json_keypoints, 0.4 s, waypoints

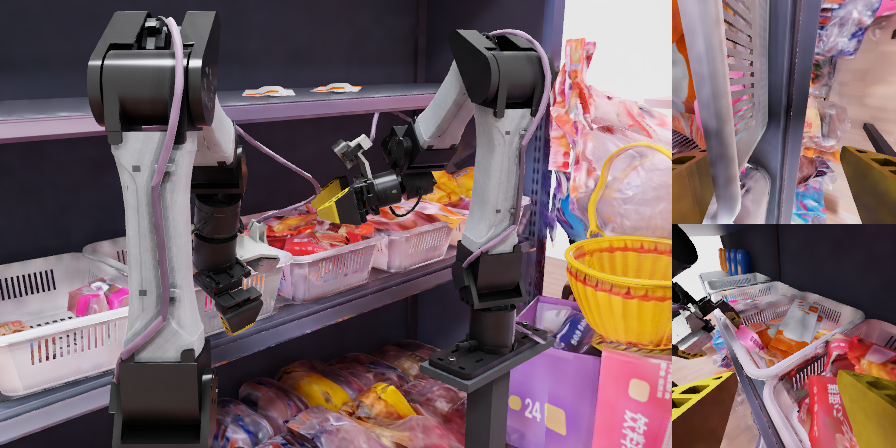R 324 -220 169, 53 82 -23, 84 -55 -2, 80. L 283 25 69, 36 -12 -93, -93 -8 -35, 93. Camera -482 489 412, 71 -66 -25, -68 -73 0
{"right": {"points": [260.0, -317.6, 197.2, 281.9, -192.4, 170.1, 365.2, -247.0, 168.4]}, "left": {"points": [240.6, 39.4, 180.2, 230.2, 20.6, 49.2, 336.3, 29.3, 88.8]}}

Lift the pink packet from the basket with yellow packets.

{"right": {"points": [259.9, -317.5, 197.3, 281.7, -192.2, 170.3, 365.2, -246.8, 168.7]}, "left": {"points": [244.3, 37.3, 182.4, 238.6, 16.4, 51.3, 343.5, 26.7, 94.6]}}
